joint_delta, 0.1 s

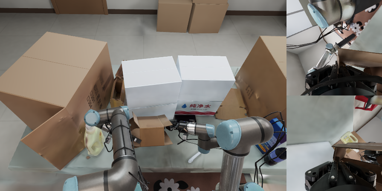R joints 101 -60 134 -222 -32 10, 416 134 179, 29 91 -28, -70 40 59, 0. L joints 103 -95 117 -51 -143 102, 248 285 292, -33 -90 -29, 63 2 -78, 3. Camera -155 259 1239, 61 0 -80, 1 -100 0

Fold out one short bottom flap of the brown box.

R480502505522518469501 L500500500500500500498
